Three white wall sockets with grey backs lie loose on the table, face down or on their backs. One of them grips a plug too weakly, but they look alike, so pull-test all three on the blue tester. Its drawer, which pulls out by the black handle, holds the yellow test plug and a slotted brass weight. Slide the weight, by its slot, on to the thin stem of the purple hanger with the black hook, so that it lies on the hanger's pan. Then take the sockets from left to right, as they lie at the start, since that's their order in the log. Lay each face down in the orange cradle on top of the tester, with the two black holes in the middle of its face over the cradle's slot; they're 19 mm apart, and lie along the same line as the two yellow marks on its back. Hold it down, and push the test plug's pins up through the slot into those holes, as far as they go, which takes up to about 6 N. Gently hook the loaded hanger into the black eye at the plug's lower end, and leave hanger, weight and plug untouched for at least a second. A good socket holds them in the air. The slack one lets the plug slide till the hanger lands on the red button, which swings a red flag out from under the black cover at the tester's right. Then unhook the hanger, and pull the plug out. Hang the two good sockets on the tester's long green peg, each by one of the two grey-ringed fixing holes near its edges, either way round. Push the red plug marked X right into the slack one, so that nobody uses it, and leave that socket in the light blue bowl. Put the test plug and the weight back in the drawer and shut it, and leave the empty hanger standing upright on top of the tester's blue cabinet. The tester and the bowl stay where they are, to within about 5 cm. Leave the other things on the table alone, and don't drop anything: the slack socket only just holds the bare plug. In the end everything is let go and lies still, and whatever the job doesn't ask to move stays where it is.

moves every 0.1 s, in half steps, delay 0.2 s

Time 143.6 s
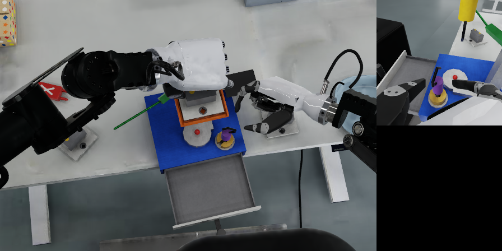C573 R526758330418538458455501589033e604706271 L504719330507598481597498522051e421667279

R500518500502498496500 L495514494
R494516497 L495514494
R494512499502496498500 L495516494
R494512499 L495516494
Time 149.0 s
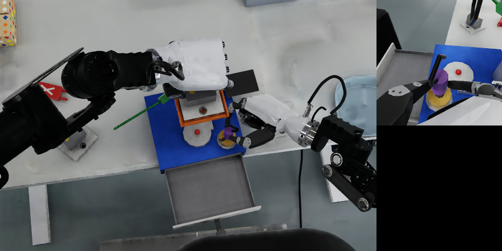C573 R521767326416546472469501595018e605713264 L504719330507598481597498522051e421667279

R508500497500516500490 L495514494
R506500499500522500490 L495516494
R508500501500532500490 L495516494
R504502496500536502490 L495514494
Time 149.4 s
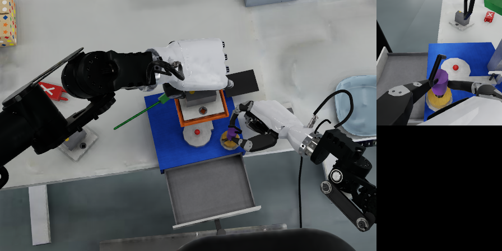C573 R522767325413546483482501598018e607714260 L504719330507598481597498522051e421667279

R500504496500536502490 L495514494
R497504494500536502490 L495516494
R493502493502534502490 L495516494
R493500493500520502490 L495514494
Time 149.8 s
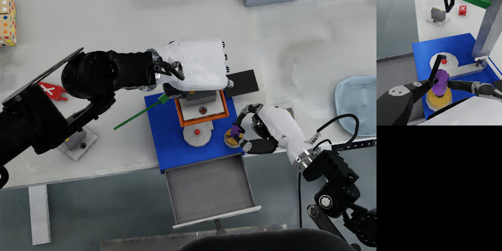C573 R524768326412547507508500600018e607718255 L504719330507598481597498522051e421667279

R492498495500506504490e491514487 L495514494
Re497508490 L495516494
R498502496 L495516494
L495514494
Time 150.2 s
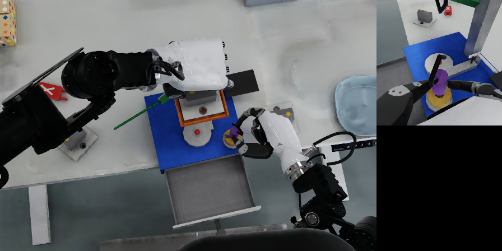C573 R523768326413546518520500598018e605721252 L504719330507598481597498522051e421667279

L495514494
L495516494
L495516494
L495514494
L495514494
L495516494
L495516494
L495514494
R500502500 L495514494
R500506500 L495516494
R502512500 L495516494
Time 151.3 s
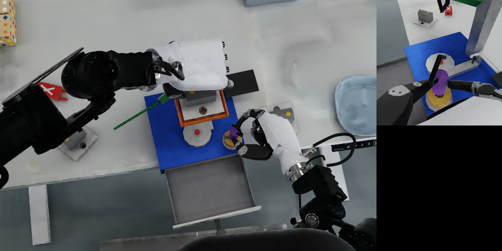C573 R523768325412545518520500598018e604722251 L504719330507598481597498522051e421667279

R500512500 L495514494
R500512498500500498490 L495514494
R500512498e491514483 L495516494
R500512498e490516481 L495516494
